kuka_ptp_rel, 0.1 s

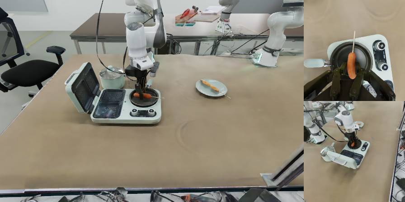R joints 11 14 -11 -133 11 149 -86, 536 3 75, 5 6 -100, 98 -22 3, 28. Camera 1247 35 619, -77 2 -64, 2 100 0

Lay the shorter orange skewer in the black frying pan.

PTP_REL {A1 0.01, A2 -0.07, A3 -0.01, A4 -0.07, A5 -0.03, A6 0.03, A7 0.02}
GRIP(4.4)
